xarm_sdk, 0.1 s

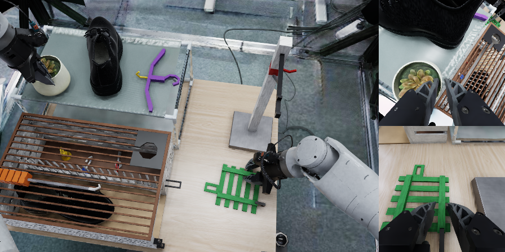R 418 -98 17, 5 57 -82, 100 -8 0, 28. L 503 463 261, 5 -28 -96, -81 -58 13, 12. Camera 86 33 928, 45 7 -89, 15 -99 0
right.set_servo_cartesian([418.2, -98.4, 16.7, 179.9, -34.7, 85.4])
right.set_gripper_position(299)
left.set_servo_cartesian([503.3, 463.3, 261.3, 172.6, -14.7, -52.6])
left.set_gripper_position(132)

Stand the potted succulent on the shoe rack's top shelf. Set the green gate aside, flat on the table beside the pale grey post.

right.set_servo_cartesian([417.3, -98.6, 23.7, 179.9, -34.7, 85.4])
right.set_gripper_position(307)
left.set_servo_cartesian([503.5, 463.0, 267.9, 172.6, -14.6, -52.8])
left.set_gripper_position(152)
